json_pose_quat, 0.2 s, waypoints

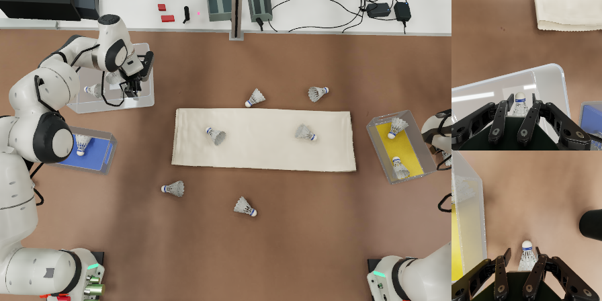R 458 -783 30, 5 -18 -98, 30 -94 19, 62. L 676 399 32, -21 1 -98, -97 9 21, 48. Camera 11 14 1241, 33 2 -94, 2 -100 -1
{"right": {"position": [0.458, -0.783, 0.030], "rotation": [0.092, 0.984, 0.152, 0.013], "gripper": 0.062}, "left": {"position": [0.676, 0.399, 0.032], "rotation": [0.075, 0.671, -0.734, -0.074], "gripper": 0.048}}

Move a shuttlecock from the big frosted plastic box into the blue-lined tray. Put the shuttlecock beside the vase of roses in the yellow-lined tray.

{"right": {"position": [0.467, -0.792, 0.021], "rotation": [0.106, 0.983, 0.153, 0.014]}, "left": {"position": [0.683, 0.402, 0.025], "rotation": [0.070, 0.671, -0.734, -0.075]}}
